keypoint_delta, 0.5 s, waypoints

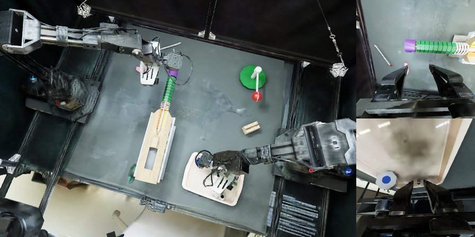R 210 920 -15, 37 88 -29, 57 3 82, 26. L -82 794 379, 20 98 4, -13 6 -99, 60. Camera 936, 0 97 25, 100 0 0

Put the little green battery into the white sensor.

R499501501515500522485499479 L499500500501500496502499505
